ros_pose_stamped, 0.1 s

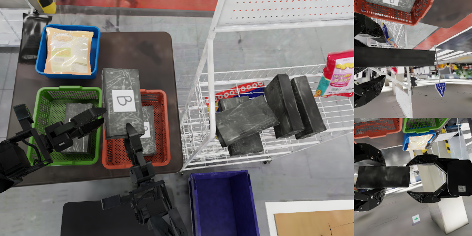R 374 -137 184, 95 30 5, 3 -25 97, 48. L 413 -77 204, 51 -83 -22, 2 -25 97, 78. Camera 171 -218 867, 32 -10 -94, -5 -99 9
right_pose: {position: {x: 0.3735, y: -0.1368, z: 0.1842}, orientation: {x: 0.474, y: 0.499, z: 0.634, w: 0.351}}
right_gripper: {position: 0.0480}
left_pose: {position: {x: 0.4135, y: -0.0769, z: 0.2036}, orientation: {x: 0.762, y: 0.169, z: 0.204, w: 0.591}}
left_gripper: {position: 0.0781}

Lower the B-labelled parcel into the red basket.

right_pose: {position: {x: 0.3736, y: -0.1369, z: 0.1841}, orientation: {x: 0.474, y: 0.499, z: 0.635, w: 0.352}}
right_gripper: {position: 0.0033}
left_pose: {position: {x: 0.4174, y: -0.0828, z: 0.1989}, orientation: {x: 0.765, y: 0.169, z: 0.202, w: 0.588}}
left_gripper: {position: 0.0791}
